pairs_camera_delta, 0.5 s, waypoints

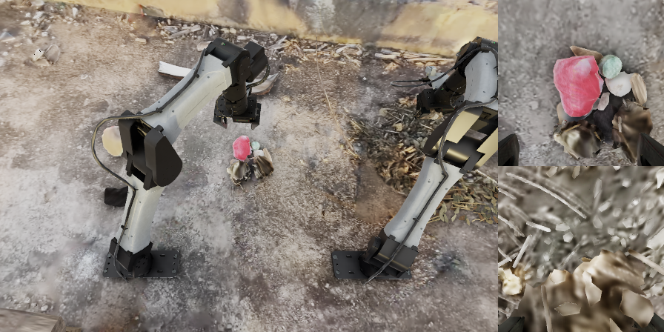R 570 -167 794, 10 36 93, 99 -6 -9, 58. L -28 -120 722, 4 40 91, 99 7 -8, 77. Camera 733, -2 -46 -89

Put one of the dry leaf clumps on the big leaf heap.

R: position x=+1 y=+11 z=+14 rotation rx=-1.6 ry=-1.3 rz=+0.7 grip=-7 | L: position x=-1 y=+10 z=+1 rotation rx=-2.4 ry=-1.4 rz=+0.1 grip=-1
